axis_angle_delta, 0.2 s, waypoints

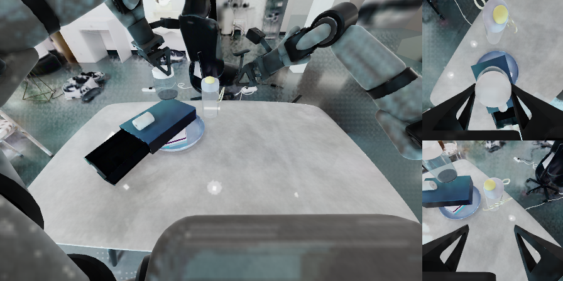R 579 -63 227, 46 59 -67, 78 -63 -2, 89. L 576 213 262, 20 -27 -94, -79 -62 1, 66. Base. Camera 65 59 447, 70 -1 -72, -1 -100 0

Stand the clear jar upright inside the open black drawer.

right position: 0.0 0.0 0.0; rotation: -0.90 0.31 0.30 0.1; gripper: 9.0
left position: 0.1 -0.1 0.5; rotation: 0.05 -1.00 -0.07 1.0; gripper: 5.5
base: 0.0 0.0 0.0
